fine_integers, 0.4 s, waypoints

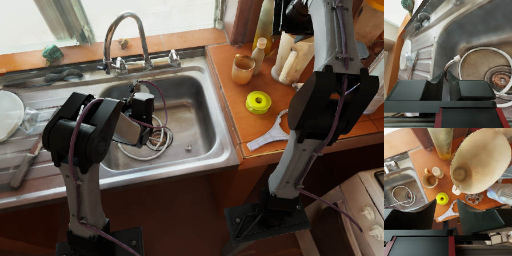R 409 -363 434, 56 -18 -81, -28 -96 2, 57. L 423 169 164, 81 42 -41, 9 -78 -62, 11. Camera -116 13 907, 51 -11 -85, -20 -98 0
40947,-36296,43381,28622,-4050,9209,5663,42335,16875,16447,-21928,2954,-11715,1109

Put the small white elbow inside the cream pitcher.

37938,-23968,32803,29279,-3915,7390,5852,42344,16871,16428,-21927,2951,-11720,0
